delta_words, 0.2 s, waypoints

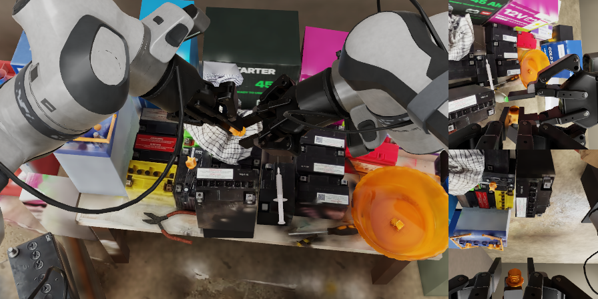R 34 682 420, -76 65 0, 0 0 -100, 36. L 8 659 423, 64 77 0, 76 -63 -15, 15. Camera 1049, -1 87 49, 100 1 0

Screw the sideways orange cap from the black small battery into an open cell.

R right 3 up 1 tipaway 0 open 1 L left 3 up 2 tipaway 0 close 15
